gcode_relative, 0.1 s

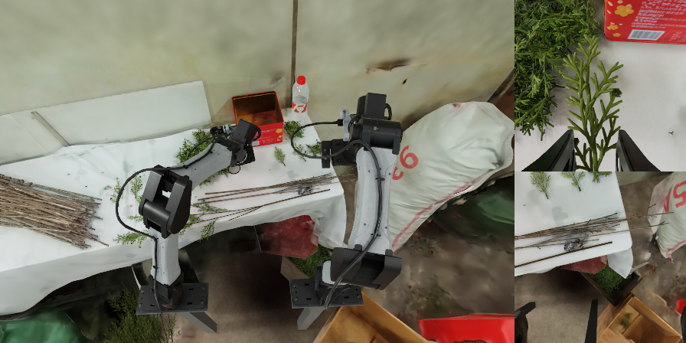R 273 -273 309, 46 1 -89, -1 -100 -1, 98. L 447 22 115, 58 2 -81, 15 -98 9, 29. Camera -192 -45 938, 57 1 -82, -3 -100 -3

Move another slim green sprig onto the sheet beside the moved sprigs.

T2 G91 G1 X0.0 Y0.1 Z-1.7 A0.0 B0.0 C0.0 S0.0
